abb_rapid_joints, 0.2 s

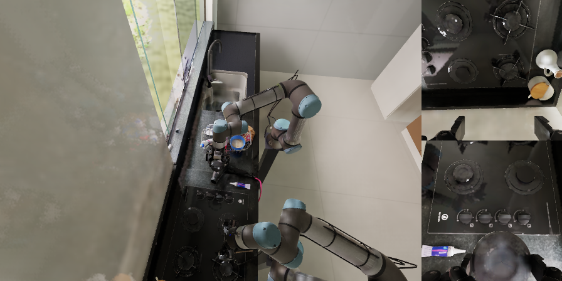R joints 114 -83 99 -113 -75 115, 429 13 498, 0 29 -96, 100 0 0, 77. L joints 72 -127 112 -104 -82 -15, 372 455 682, 49 -2 -87, 3 100 -1, 88. Camera 383 614 1640, 8 -57 -82, -99 -14 0
T_ROB_R: MoveAbsJ [113.8,-82.8,98.8,-112.9,-74.7,114.9], vmax, fine, tool0;
T_ROB_R: g_MoveTo 77.0;
T_ROB_L: MoveAbsJ [71.5,-127.0,112.2,-103.5,-82.3,-14.7], vmax, fine, tool0;
T_ROB_L: g_MoveTo 87.6;

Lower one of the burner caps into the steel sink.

T_ROB_R: MoveAbsJ [106.0,-92.0,104.8,-107.4,-73.9,106.8], vmax, fine, tool0;
T_ROB_R: g_MoveTo 36.8;
